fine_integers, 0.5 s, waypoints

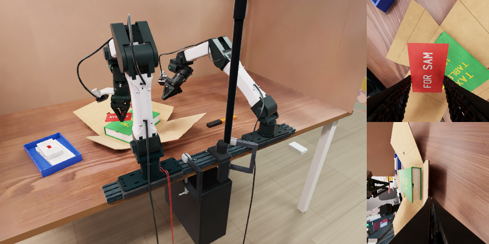R 449 -7 62, -15 78 -61, 34 -54 -77, 0. L 268 249 115, 2 8 -100, 92 -40 -1, 59. Camera -592 453 565, 76 -42 -49, -48 -88 0
44897,-730,6204,-21789,-4739,-275,0,26843,24895,11533,-25807,-16932,-937,5865

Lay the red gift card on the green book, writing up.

44903,-714,6225,-21869,-4730,-285,0,30975,20359,11133,-26619,-15856,-1234,1732
